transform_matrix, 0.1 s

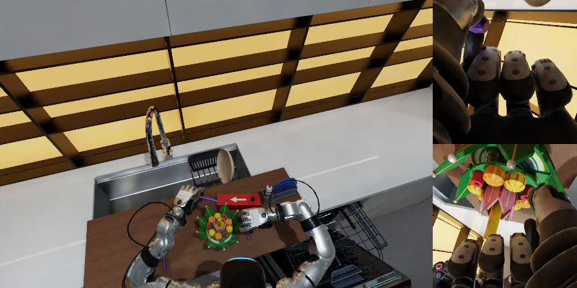R 229 -39 183, -10 36 -93, 24 -90 -37, 25, tips 13 -88 144, 10 -123 142, 12 -90 92, 28 -90 92, 44 -95 87. L 317 126 255, 29 -54 -79, 86 -22 47, 9, tips -5 101 131, -7 122 131, 0 97 84, 14 99 85, 28 102 82. Camera -56 61 1038, 63 1 -78, 1 -100 -1
right matrix: 0.965 0.242 -0.103 0.229 0.263 -0.897 0.356 -0.039 -0.006 -0.370 -0.929 0.183; gripper: 0.025; thumb: 0.013 -0.088 0.144; index: 0.010 -0.123 0.142; middle: 0.012 -0.090 0.092; ring: 0.028 -0.090 0.092; little: 0.044 -0.095 0.087
left matrix: 0.426 0.857 0.292 0.317 0.812 -0.219 -0.542 0.126 -0.400 0.467 -0.788 0.255; gripper: 0.009; thumb: -0.005 0.101 0.131; index: -0.007 0.122 0.131; middle: 0.000 0.097 0.084; ring: 0.014 0.099 0.085; little: 0.028 0.102 0.082

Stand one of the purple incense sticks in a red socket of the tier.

right matrix: 0.965 0.243 -0.103 0.229 0.264 -0.897 0.356 -0.039 -0.006 -0.371 -0.929 0.183; gripper: 0.029; index: 0.010 -0.122 0.142
left matrix: 0.498 0.808 0.316 0.323 0.820 -0.320 -0.475 0.112 -0.282 0.495 -0.822 0.252; gripper: 0.000; thumb: -0.005 0.101 0.132
